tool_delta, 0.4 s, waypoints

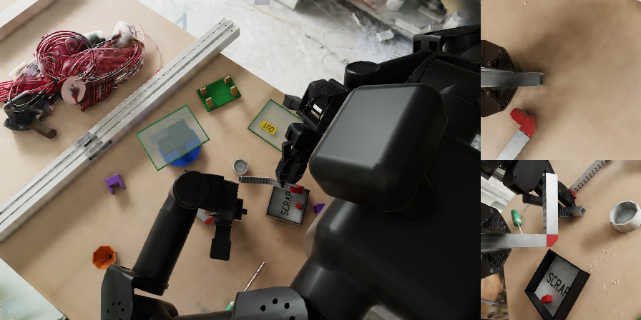R 120 796 168, -29 68 -67, 91 42 4, 18. L -34 946 98, 0 100 0, -99 0 13, 18. Camera 964, 0 96 27, 100 0 0

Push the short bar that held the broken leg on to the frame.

R500500500500500500482 L501499493500500500482
